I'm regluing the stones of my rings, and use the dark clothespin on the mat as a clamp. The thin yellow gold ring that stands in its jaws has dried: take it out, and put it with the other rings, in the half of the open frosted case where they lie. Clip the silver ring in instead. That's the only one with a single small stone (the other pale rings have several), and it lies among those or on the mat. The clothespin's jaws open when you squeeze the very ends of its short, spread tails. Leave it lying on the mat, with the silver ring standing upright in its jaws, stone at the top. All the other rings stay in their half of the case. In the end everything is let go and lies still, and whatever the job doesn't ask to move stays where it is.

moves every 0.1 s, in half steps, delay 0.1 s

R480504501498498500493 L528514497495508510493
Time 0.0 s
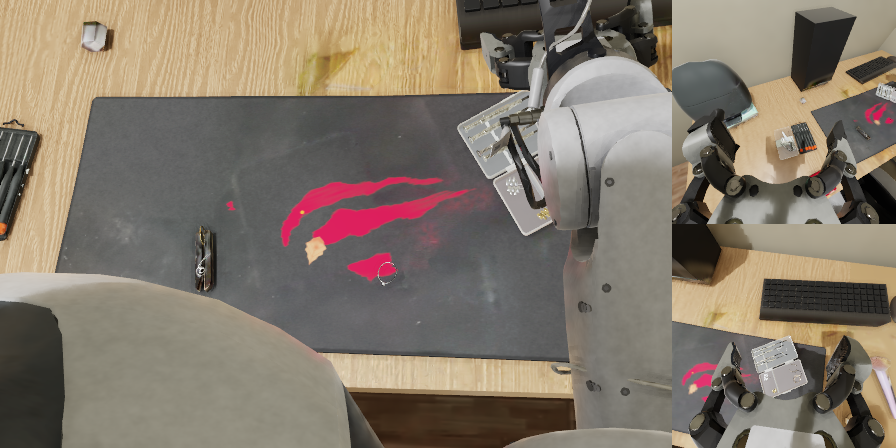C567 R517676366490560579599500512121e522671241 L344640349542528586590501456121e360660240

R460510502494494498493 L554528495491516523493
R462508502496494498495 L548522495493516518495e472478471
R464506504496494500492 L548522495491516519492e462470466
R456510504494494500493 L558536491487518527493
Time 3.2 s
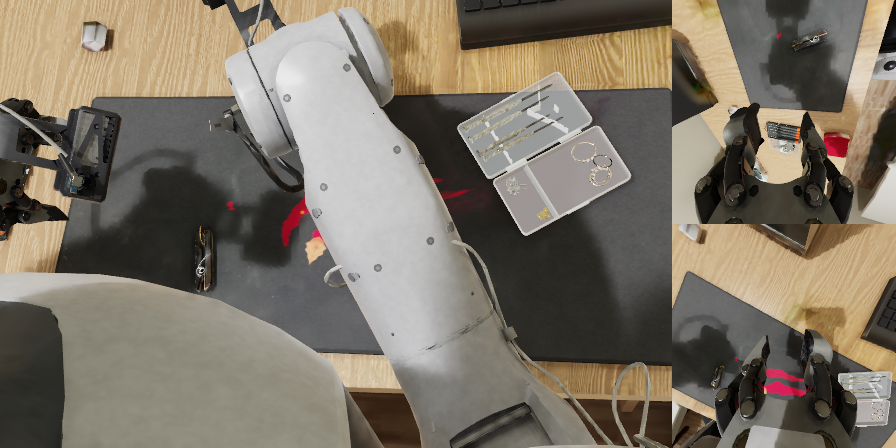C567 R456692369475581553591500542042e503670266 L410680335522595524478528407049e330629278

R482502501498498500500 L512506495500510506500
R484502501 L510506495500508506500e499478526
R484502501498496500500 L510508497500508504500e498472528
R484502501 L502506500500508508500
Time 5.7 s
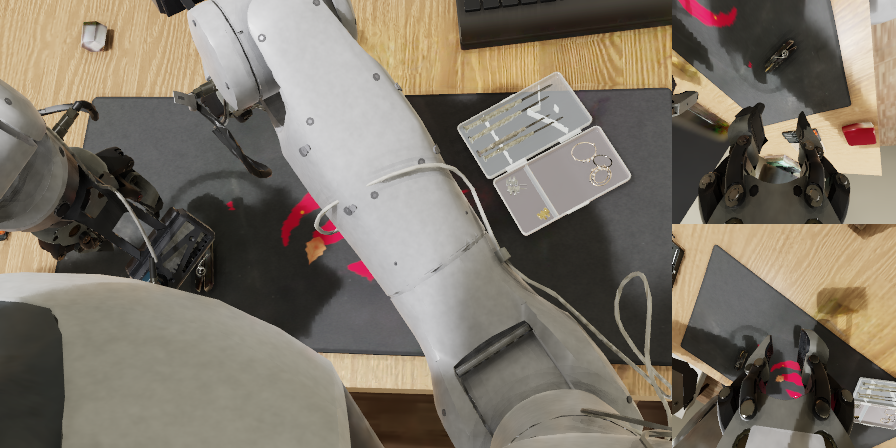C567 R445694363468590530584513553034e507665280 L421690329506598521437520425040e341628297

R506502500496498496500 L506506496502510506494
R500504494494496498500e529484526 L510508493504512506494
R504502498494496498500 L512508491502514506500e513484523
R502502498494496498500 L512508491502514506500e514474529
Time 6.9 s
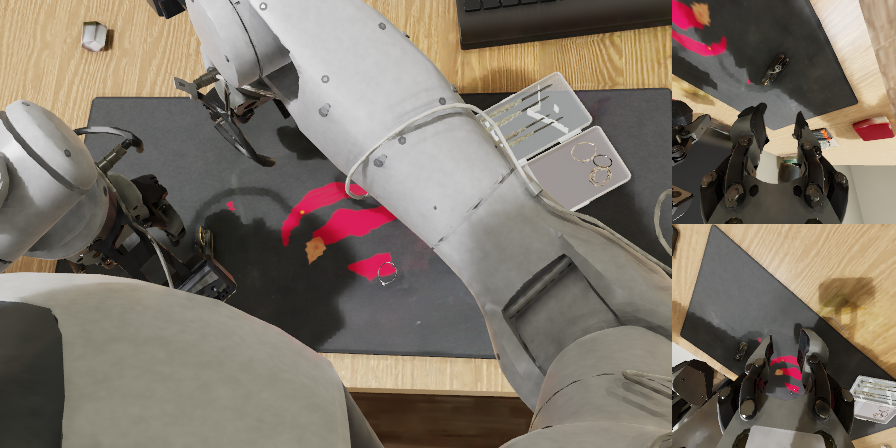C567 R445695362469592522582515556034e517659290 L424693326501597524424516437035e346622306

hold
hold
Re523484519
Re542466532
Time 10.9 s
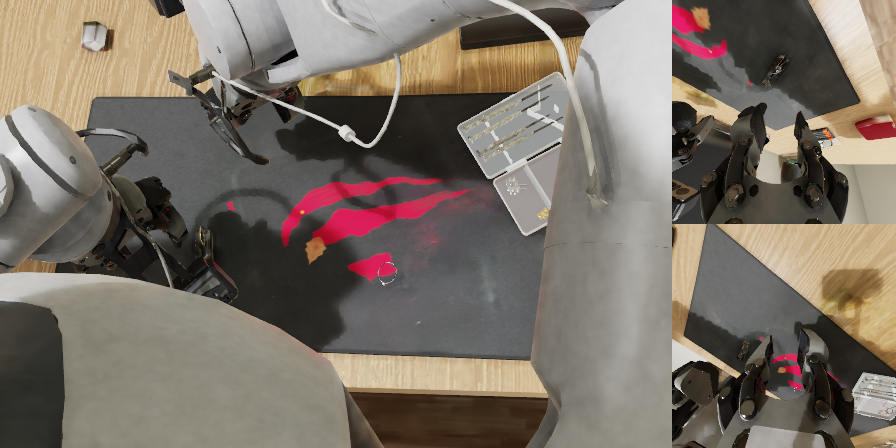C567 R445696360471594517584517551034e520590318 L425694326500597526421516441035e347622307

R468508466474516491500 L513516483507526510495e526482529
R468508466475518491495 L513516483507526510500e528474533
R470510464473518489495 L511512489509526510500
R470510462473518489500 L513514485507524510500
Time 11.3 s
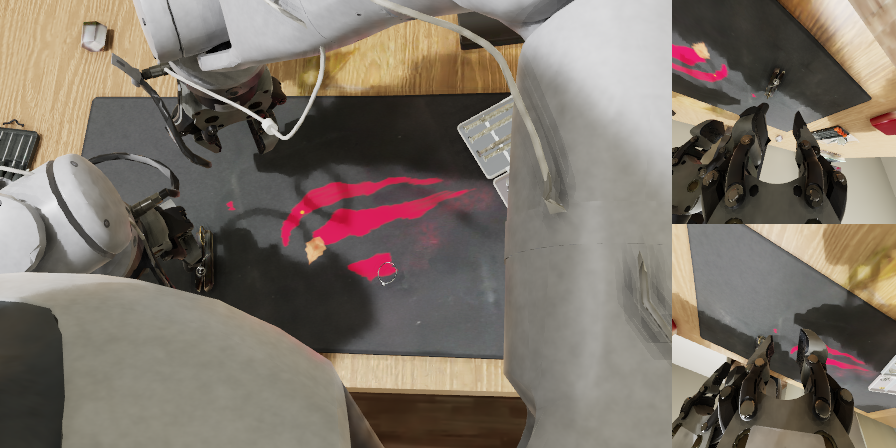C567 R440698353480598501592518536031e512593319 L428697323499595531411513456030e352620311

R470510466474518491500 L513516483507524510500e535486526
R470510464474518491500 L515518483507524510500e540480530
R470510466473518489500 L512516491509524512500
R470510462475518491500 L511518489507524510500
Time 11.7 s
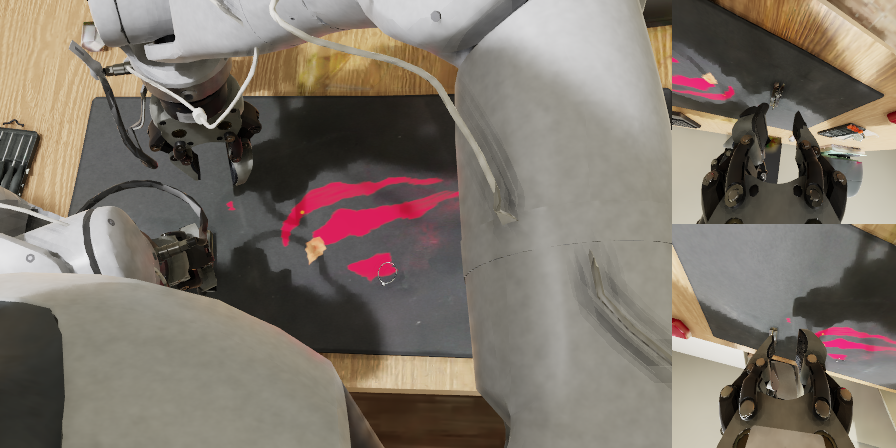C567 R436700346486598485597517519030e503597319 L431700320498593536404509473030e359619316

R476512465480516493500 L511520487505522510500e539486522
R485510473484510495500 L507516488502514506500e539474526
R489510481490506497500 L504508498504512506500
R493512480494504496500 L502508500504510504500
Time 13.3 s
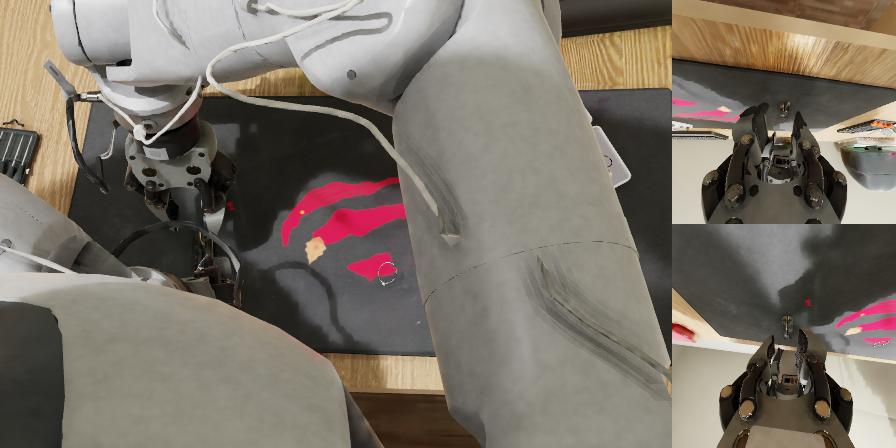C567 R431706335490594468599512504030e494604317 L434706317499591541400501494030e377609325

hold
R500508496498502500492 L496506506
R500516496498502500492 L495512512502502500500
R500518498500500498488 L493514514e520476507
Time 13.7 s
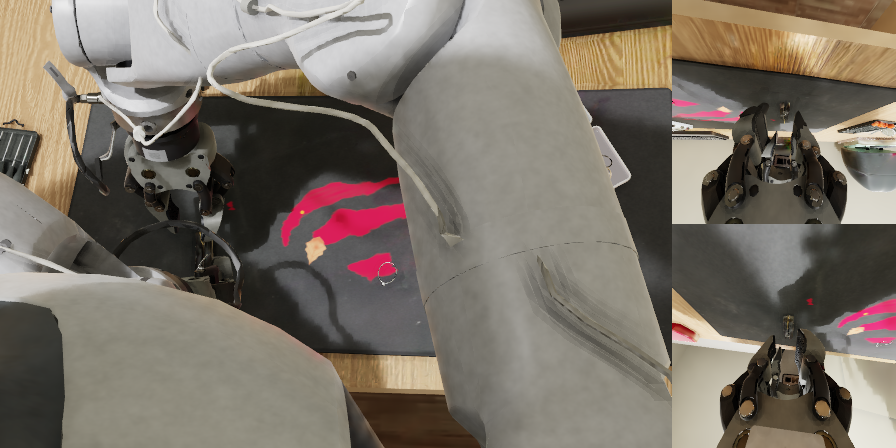C567 R431707335489594468599512503025e494605317 L434707317499591542400502495030e377608325

R500514498500500500492 L492514508e531466510
R500512498500500500495 L497510510
R500514500 L498512506
R500516502 L500514500
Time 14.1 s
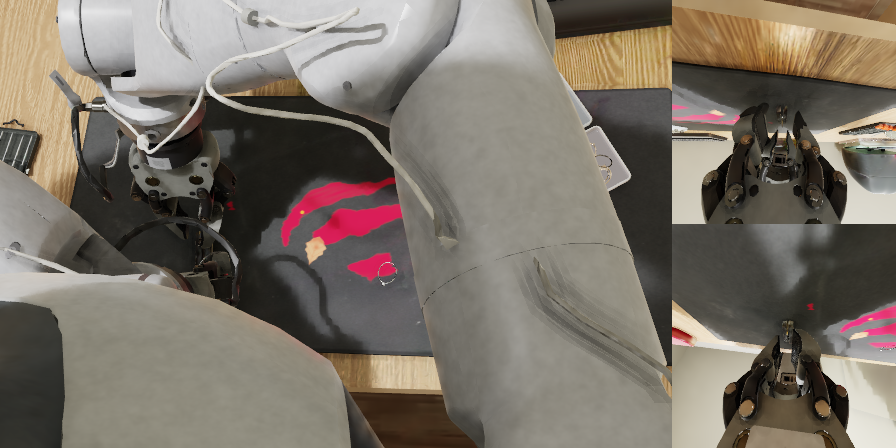C567 R431709334490594467599512502015e493607317 L433710319499591542400501495030e381605326

R500514500 L500514498e522490503
R502508500500500500493 L500510498e522486505
R500504500500500500493
R500502502500500500491
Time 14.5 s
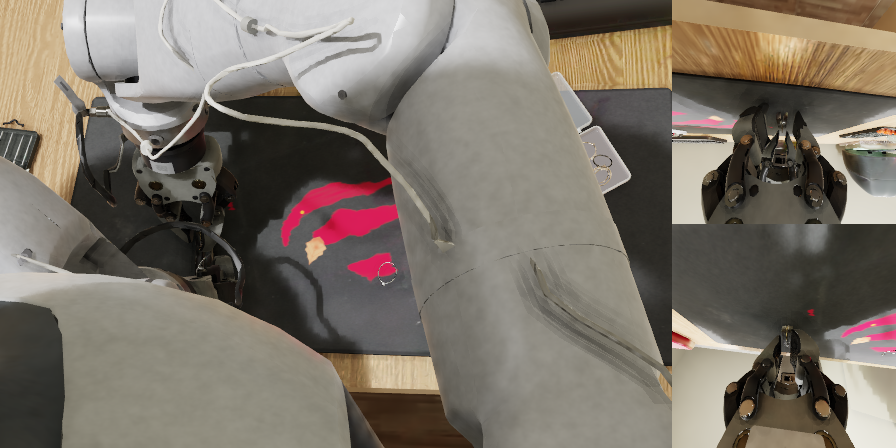C567 R430711334490594467599512502009e493608317 L433712319499591542400501495030e383604326

R500502502500500500493
hold
hold
hold
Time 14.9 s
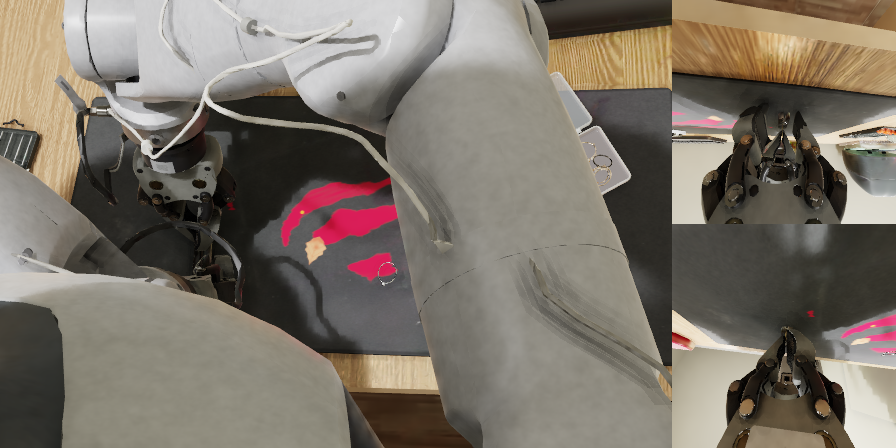C567 R430711334490594467599512502001e493608317 L433712319499591542400501495030e384604326

hold
L500500500500500500492
L500500500500500500492
L500500500500500500484
L500500500500500500485
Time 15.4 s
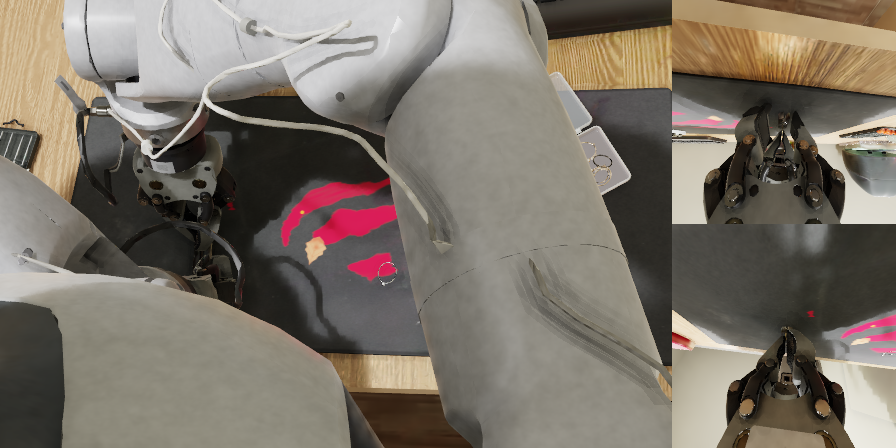C567 R430711334490594467599512502001e493608317 L433712319499591542400501495021e384604326

L500500500500500500488
L502500500500500500495
hold
hold
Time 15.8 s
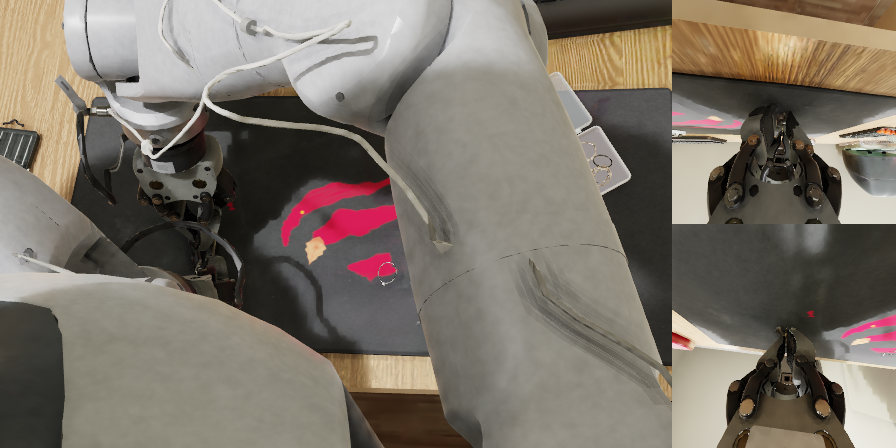C567 R430711334490594467599512502001e493608317 L433712319499591542400501495011e384604326

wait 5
R504486504
R506472508500498500499
R527468515500492502499
R545470518498488504499
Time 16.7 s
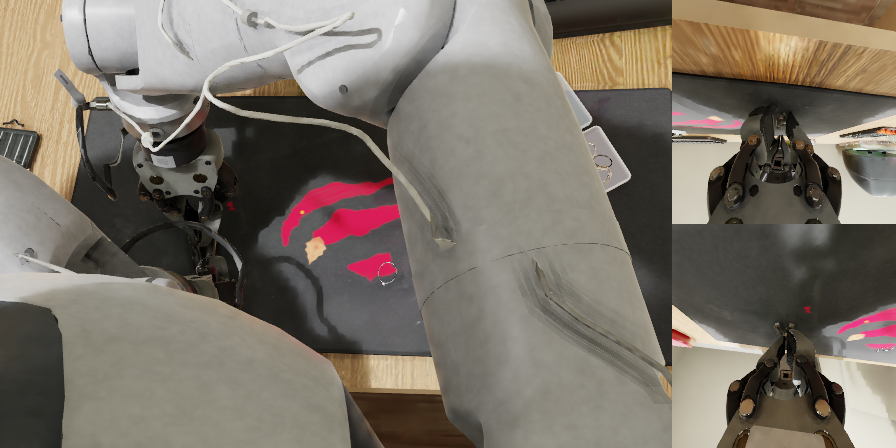C567 R432709335490594467599512504001e494606317 L433712319499591542400501495011e384604326

R563474521498486504499
R571478522498484504499
R553484515498488502499
R553488515498490504499
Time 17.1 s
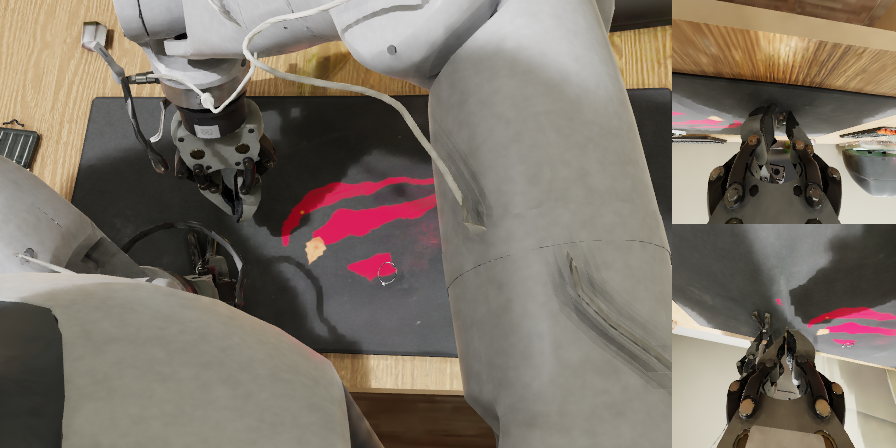C567 R442704338490593464598516515001e501601319 L433712319499591542400501495011e384604326

R563488515496484506499
R575488520496484504499
R573490518498484504499
R575490516498484504499
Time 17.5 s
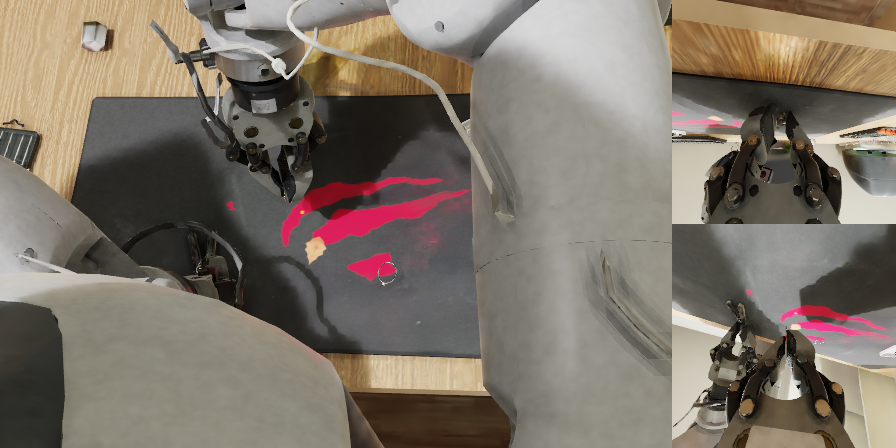C567 R454703341491592461594520526001e508598319 L433712319499591542400501495011e384604326

R575490514496484504499
R573492514496484504500
R575496510496482506499
R573496510498484506500
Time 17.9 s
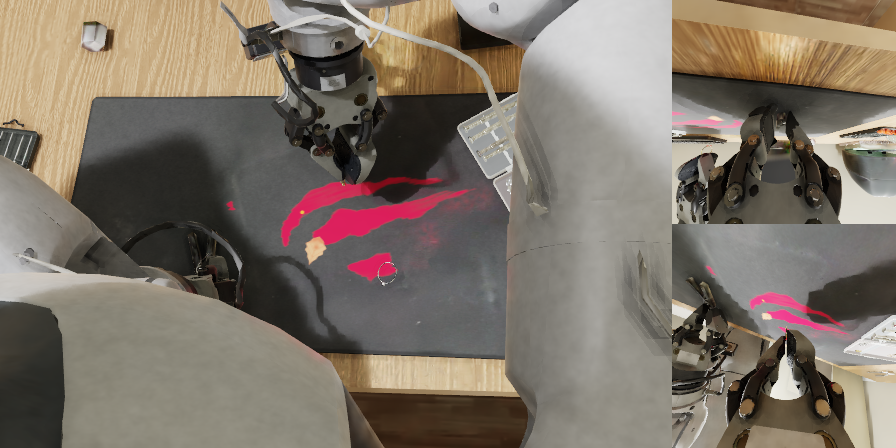C567 R468702343493590458589525538001e515596319 L433712319499591542400501495011e384604326

R574498506498484504499
R574498504496482504500
R574498502496484504500
R574500502496484506500
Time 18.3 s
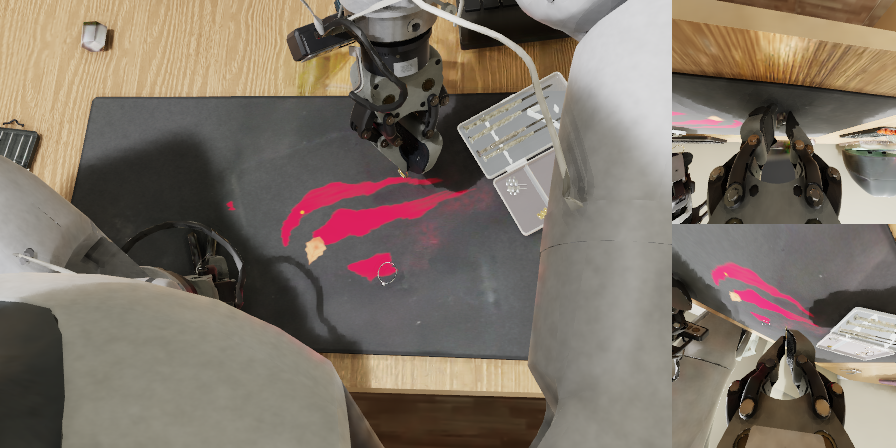C567 R482702344495589455582529550001e522595318 L433712319499591542400501495011e384604326

R576502500496482506500
R574504500496484504499e522492495
R574504500496484504499e520492495
R576502504498482504500
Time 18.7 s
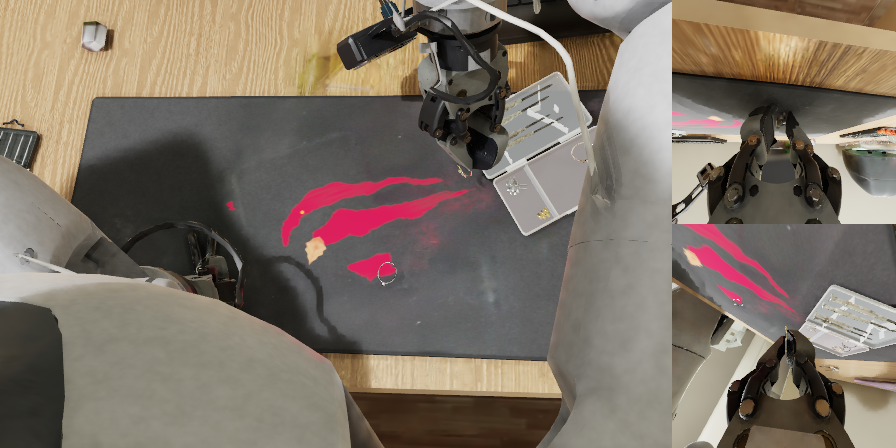C567 R496703343497588452572535559001e528595317 L433712319499591542400501495011e384604326

R570502502498484504500
R546500502500492502500
R536500500500494502500
R534500500498492504500
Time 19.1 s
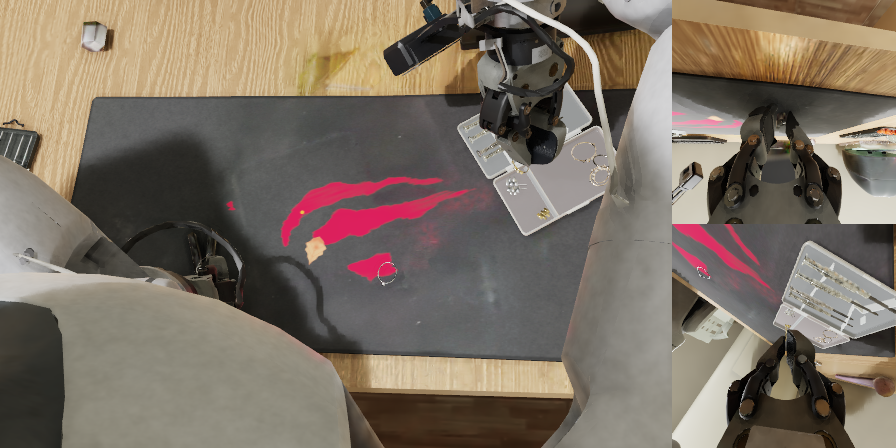C567 R508703343500587451565537566001e531595316 L433712319499591542400501495011e384604326

R536500500498492502500e498494500
R530502498498494502500e494492500
R524498501500494500500
R518498503
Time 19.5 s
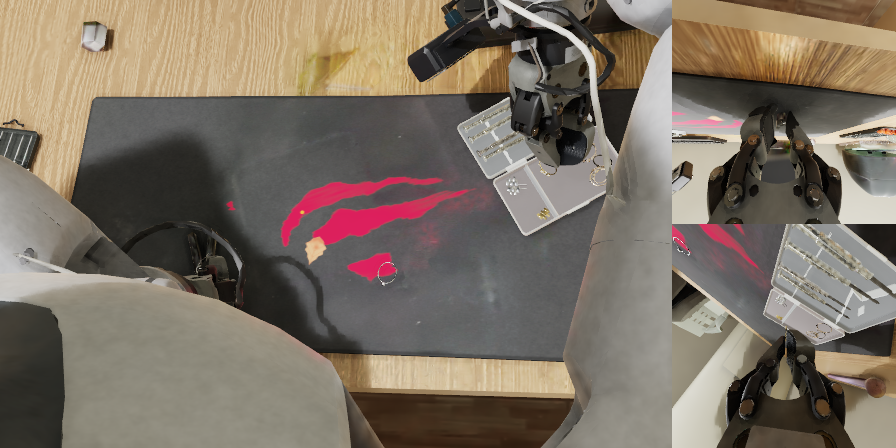C567 R514704342500586450560540569001e532595316 L433712319499591542400501495011e384604326

R516498503500496500500
R516500501
R516500501500498500500
R516500499500496502500
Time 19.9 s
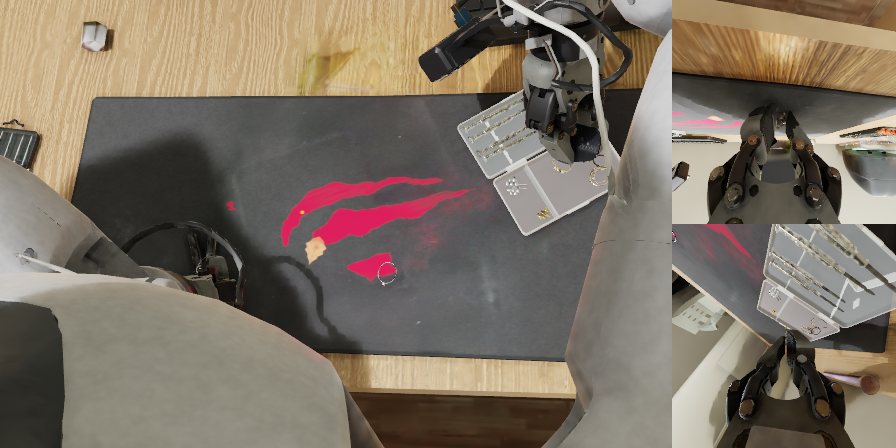C567 R517704343502586450558540571001e533595316 L433712319499591542400501495011e384604326

R510500499
R504498500
Re492496502
hold
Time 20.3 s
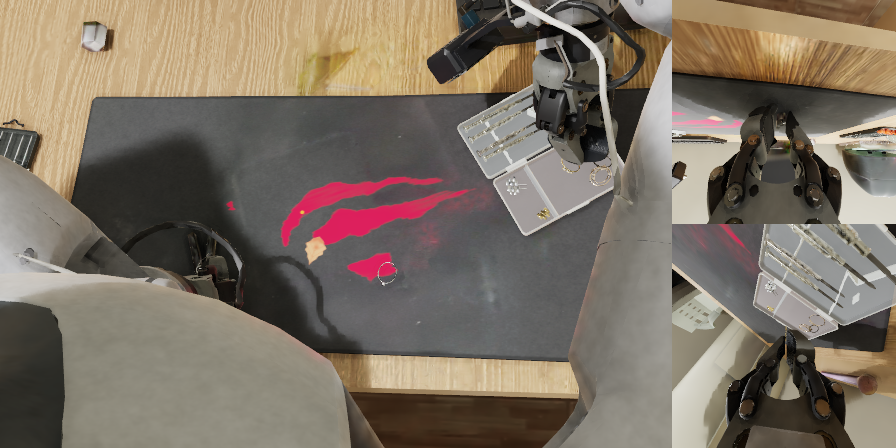C567 R518704342501587450557540572001e533595315 L433712319499591542400501495011e384604326

hold
hold
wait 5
R502512500
R502522500
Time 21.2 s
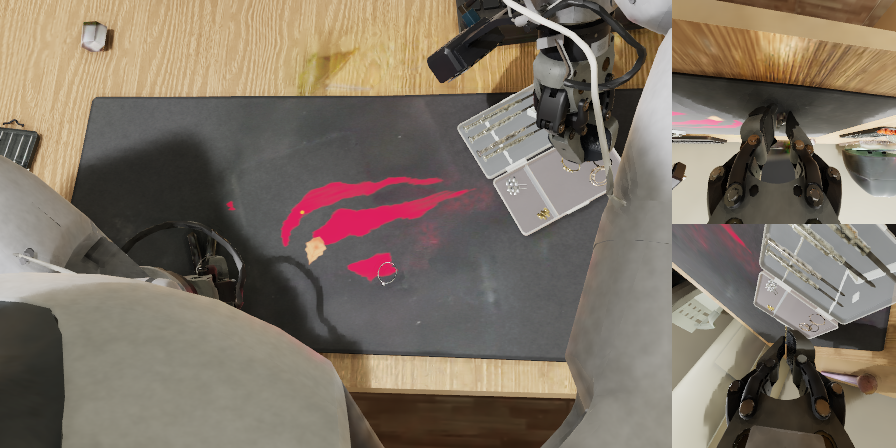C567 R518704343502587450557540572001e533594316 L433712319499591542400501495011e384604326

R502518498
R502516498
R502516502
R502516500
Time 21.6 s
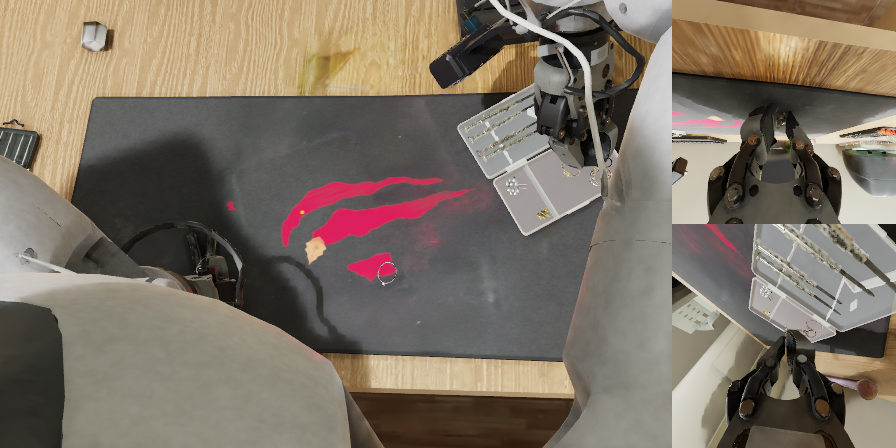C567 R519707343502587450557540572001e532596316 L433712319499591542400501495011e384604326

R500510500
R500510498
R500514500
R500516500
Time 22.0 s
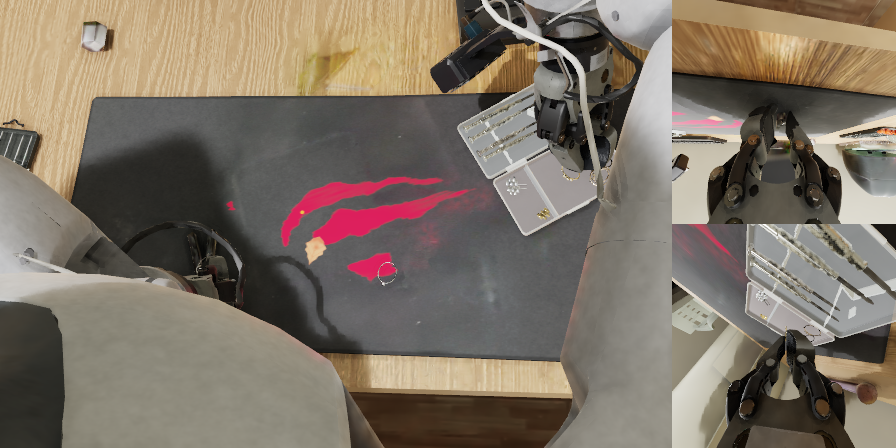C567 R519709343502587450557540572001e532598316 L433712319499591542400501495011e384604326

R500510498498500500514
R500504498498500500510
R502502500500500500506
hold
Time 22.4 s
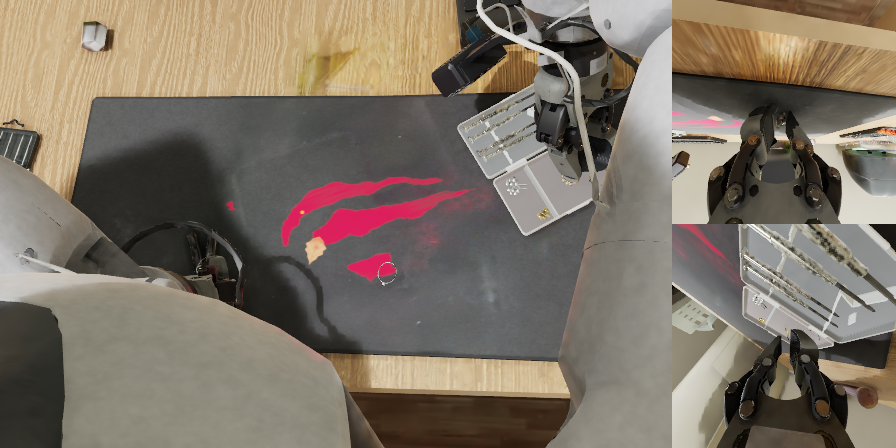C567 R519711343502586450557541571010e531600316 L433712319499591542400501495011e384604326

hold
hold
hold
hold
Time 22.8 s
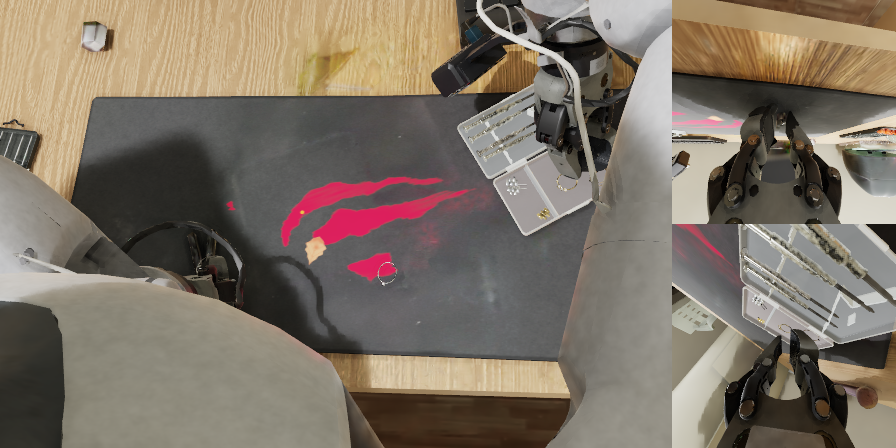C567 R519711343502586450557540571010e531600316 L433712319499591542400501495011e384604326

hold
hold
R498490504
R499480510
R493476510502492500513
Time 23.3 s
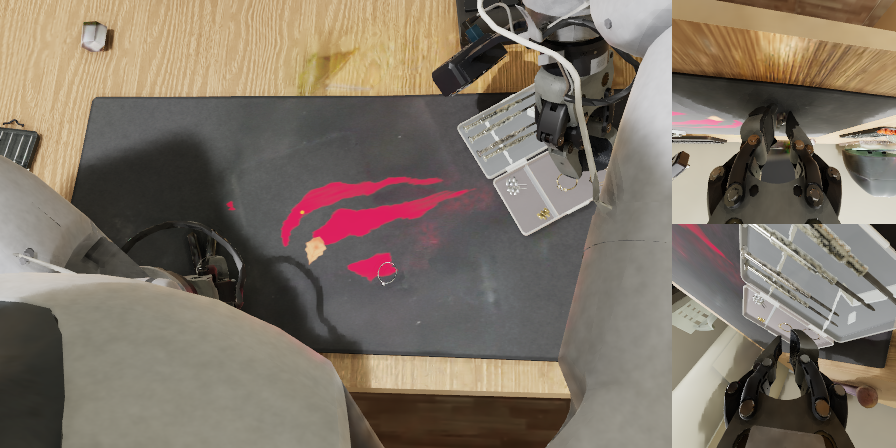C567 R519710343502586449557541571010e531599316 L433712319499591542400501495011e384604326

R484478509504486502513
R472482498506476506508
R468486492506470506500
R463488484506466506500
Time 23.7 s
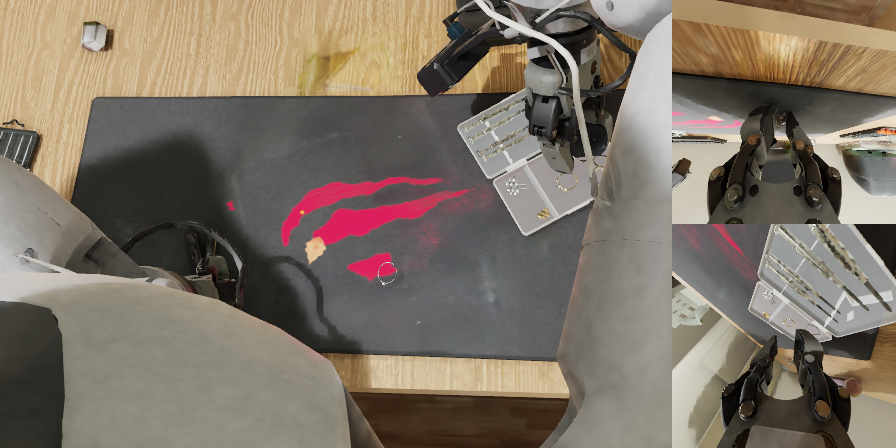C567 R516707343506588453547539579022e530595316 L433712319499591542400501495011e384604326

R461490484508464506500
R461488482508464506500
R461488482506464506500e504476496
R461488482506464506500e506482496
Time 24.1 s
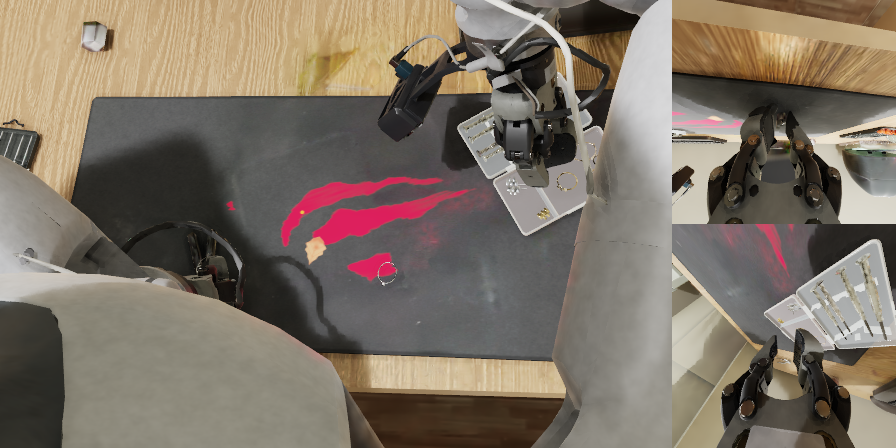C567 R510705339515591460524536590022e529588316 L433712319499591542400501495011e384604326

R459490482508464508500
R461490482508464508500
R461490482506464506500
R461490482508464506500
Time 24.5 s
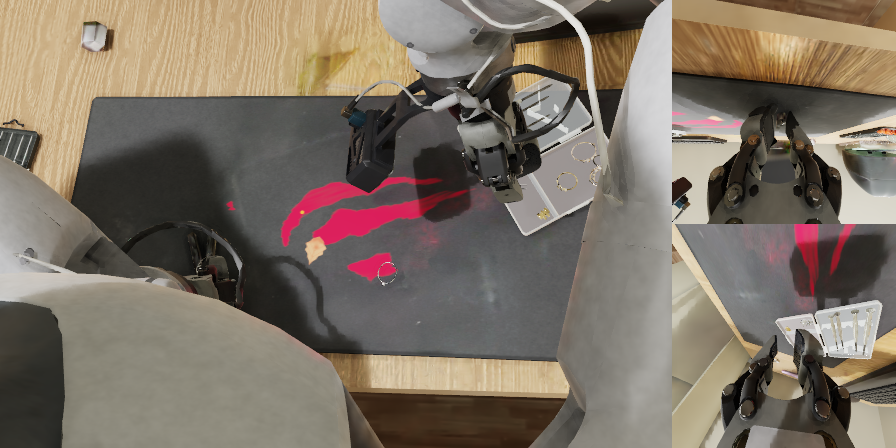C567 R503703335521593470498531595022e529585315 L433712319499591542400501495011e384604326

R459490482508464506500
R461492482506464506500
R463496484508464506500
R465500484508464506500
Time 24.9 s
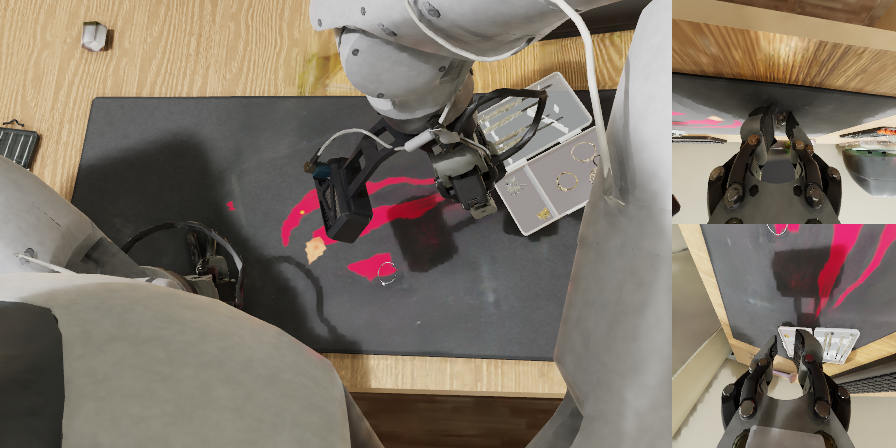C567 R496702331524595481472525593022e528582315 L433712319499591542400501495011e384604326

R465504482506464506500
R465506484506464508500
R467508482506464508500
R467510482506464506500
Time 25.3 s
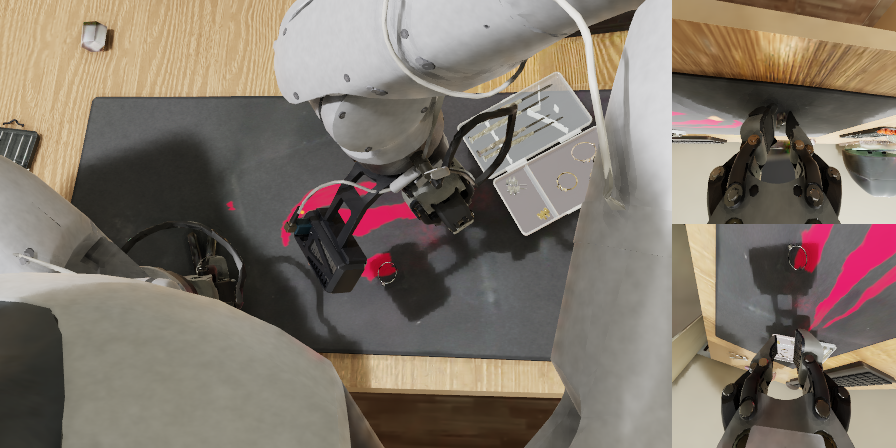C567 R490703328524597493448518583022e527581315 L433712319499591542400501495011e384604326

R467510482506464506500
R467510482508464506500
R467510480506464506500
R467510478506464506500
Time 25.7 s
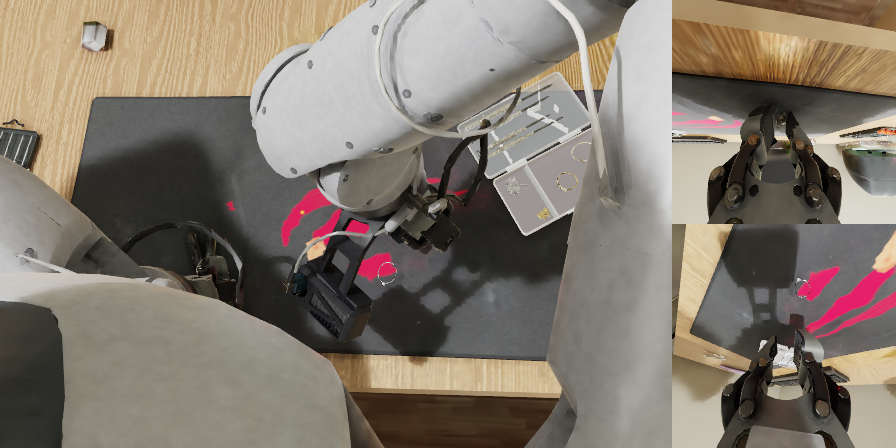C567 R485705325520598505427512568022e526582315 L433712319499591542400501495011e384604326

R467510480506464506500
R471510482506468506500
R475508483504472504500
R479506485502478504500e480496503
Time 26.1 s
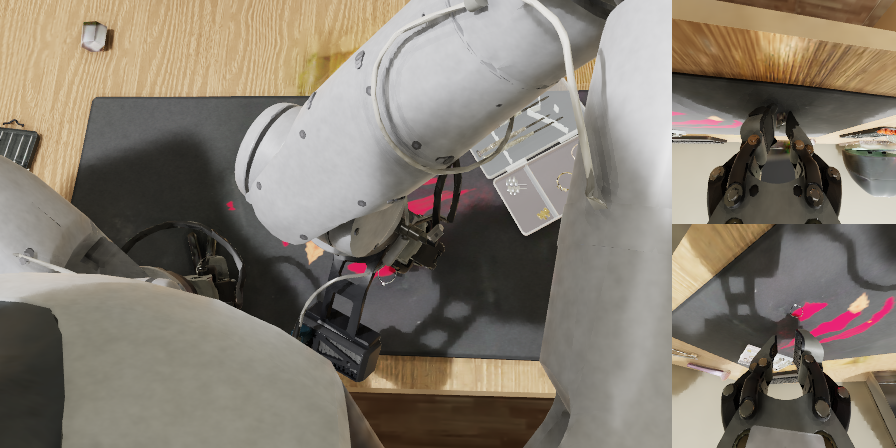C567 R479707321514598515412505547022e524584316 L433712319499591542400501495011e384604326

R489504491502488502500e484496501
R494502496504490500500
R490502497504486502500
R486504493502484502500
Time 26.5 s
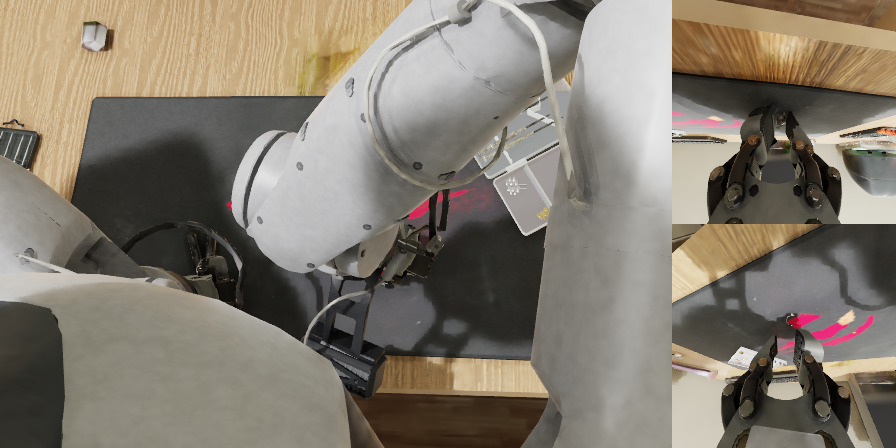C567 R478708320511598518408504539022e522583316 L433712319499591542400501495011e384604326

R487506491502484502500
R489506491502486502500
R494504492500494502500
R496502496
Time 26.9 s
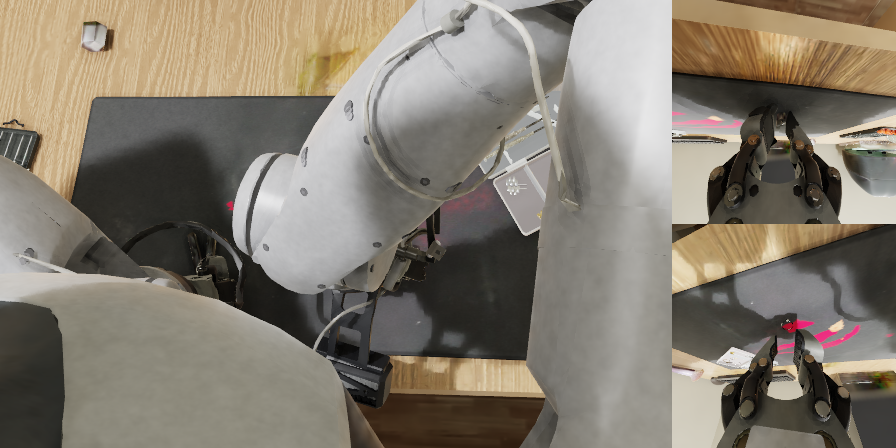C567 R476709319508598521405502530022e521584317 L433712319499591542400501495011e384604326

hold
hold
R498506498
R498512498
R498516500
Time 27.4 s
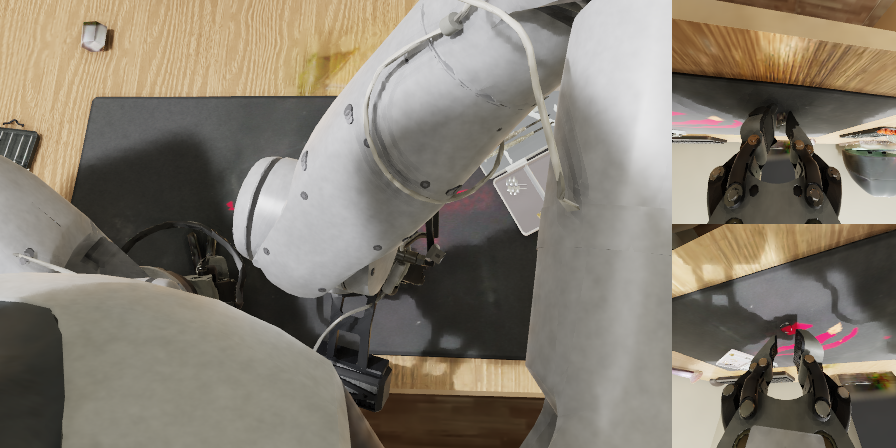C567 R475710318508598520405501530022e520584317 L433712319499591542400501495011e384604326

R498514502
R500514500
R500514502
R500510502
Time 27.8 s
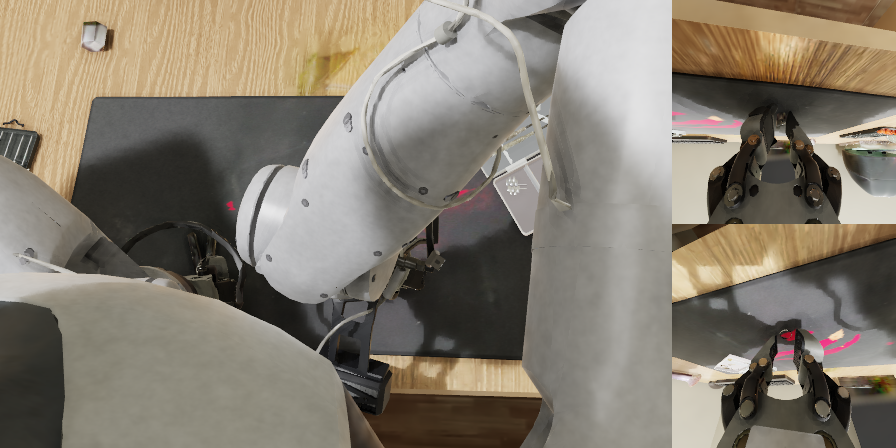C567 R475712318508598520405501530022e520587317 L433712319499591542400501495011e384604326

R500504502
hold
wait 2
R500504502
R500506502
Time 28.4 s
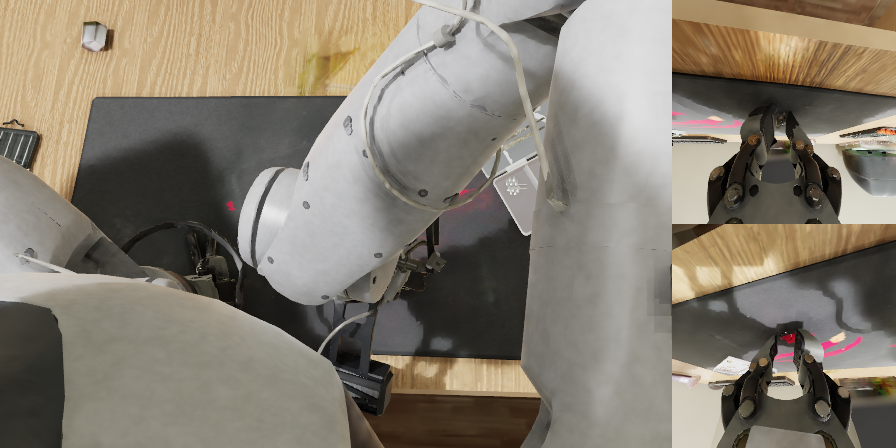C567 R475713318508598520405501530022e519588318 L433712319499591542400501495011e384604326

R500504500500502498494
R500502500500502500494
R498502500500500500489
R496500500500500502490
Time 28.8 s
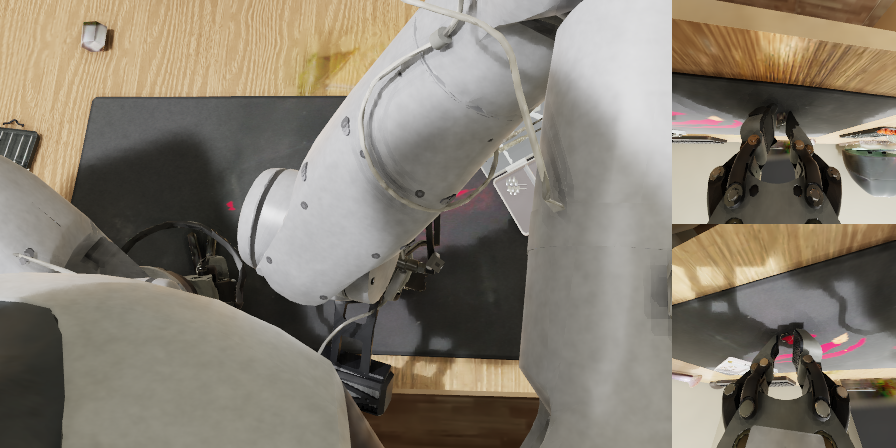C567 R476714318509598520405502530017e519588318 L433712319499591542400501495011e384604326

R496498500500500502491
R496496500500500502491
R498496500500500500495
R498496500500500500495
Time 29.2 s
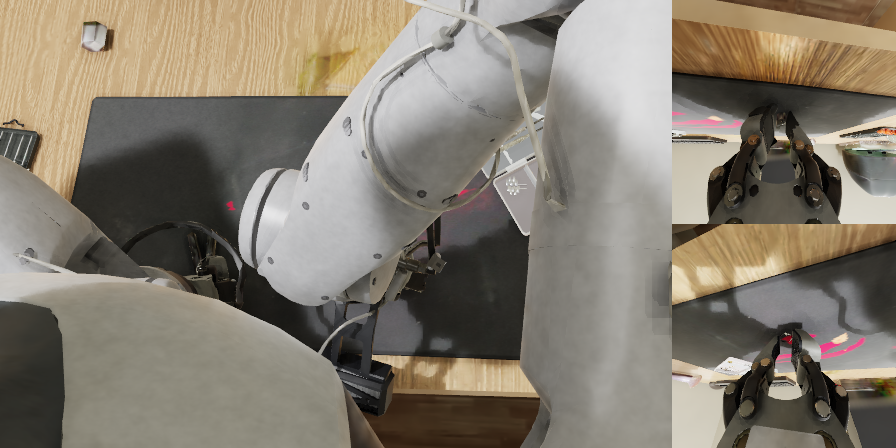C567 R476714318509598520405502530015e519588318 L433712319499591542400501495011e384604326

R498498500500500500494
R498498500500500500504
hold
hold
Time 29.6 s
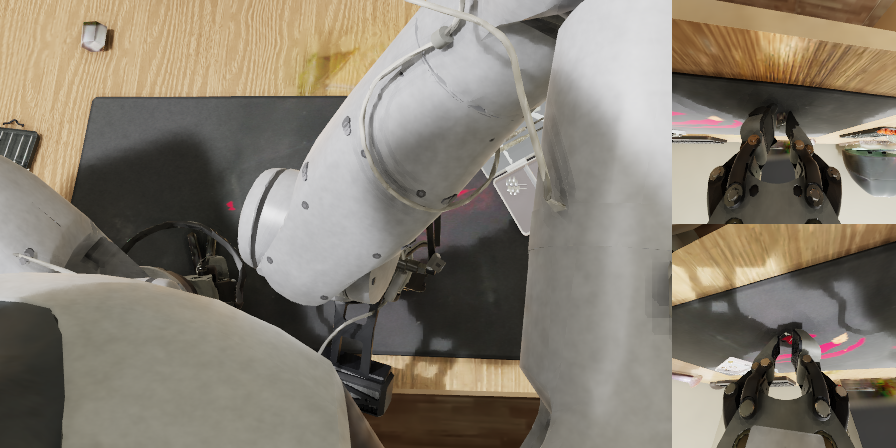C567 R475714318509598520405502531015e519587318 L433712319499591542400501495011e384604326

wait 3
R500486502
R500472502500502502500
R496470508496506506500
R495474512493512510500
R495476520491516513500
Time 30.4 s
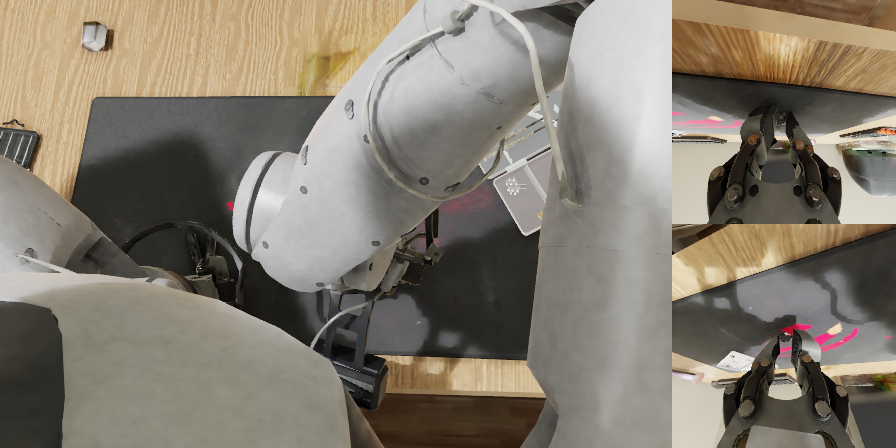C567 R475709319507598518406500533015e522584317 L433712319499591542400501495011e384604326

R495478524489520515500
R494482528487524519500
R492486532485526521500
R488488535483528521500
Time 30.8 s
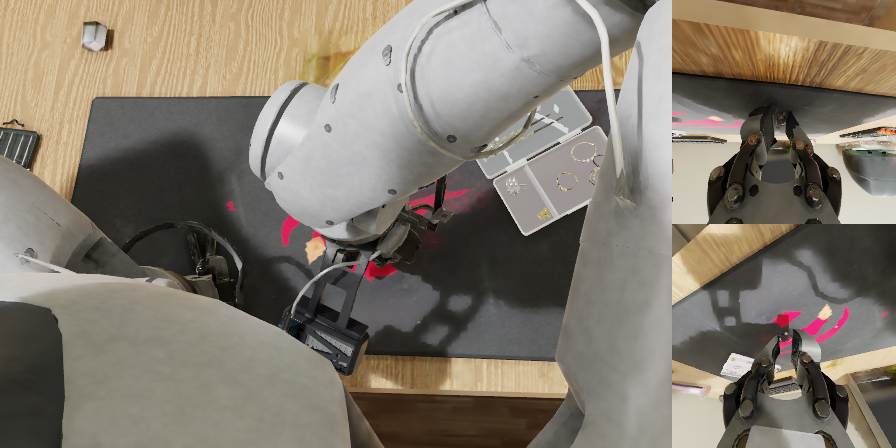C567 R473705322497600508411494546015e529583314 L433712319499591542400501495011e384604326

R484488535483528521500
R478492531483528521500
R474494531481526521500
R466496532481526521500
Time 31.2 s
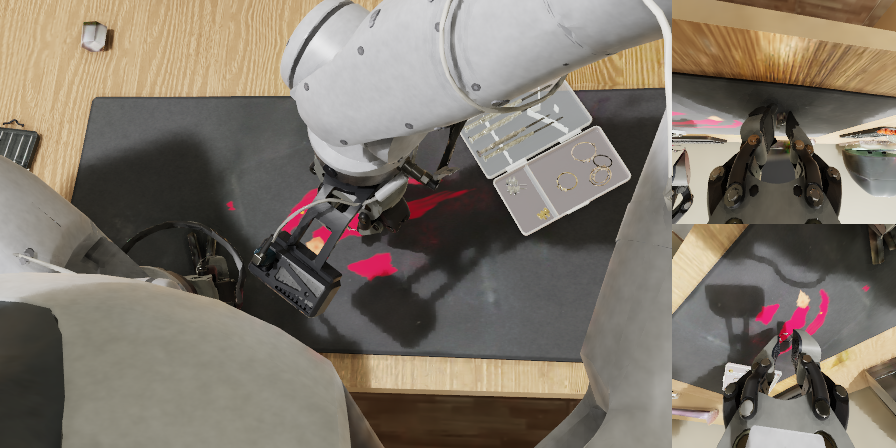C567 R468702329482598497423488563015e535585313 L433712319499591542400501495011e384604326

R462498534483528521500
R458500530483526521500
R456500530483526519500
R451502529481526519500
